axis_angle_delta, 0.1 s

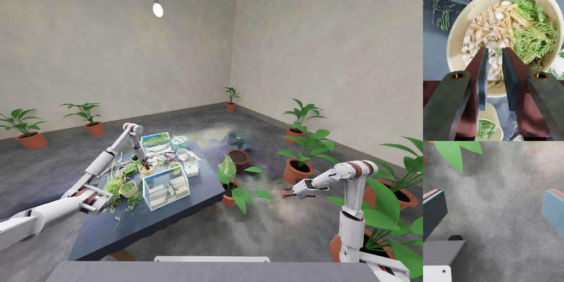R 462 -408 137, 31 1 -95, -2 -100 -2, 78. L 693 449 113, 5 -1 -100, 85 53 4, 13. Base. Camera 106 1 716, 84 0 -55, 0 -100 0

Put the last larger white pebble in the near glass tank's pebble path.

right position: 0.0 0.0 0.0
left position: 0.5 0.2 -0.2; rotation: 0.27 -0.31 0.91 0.5; gripper: 1.3
base: 0.0 0.0 0.0
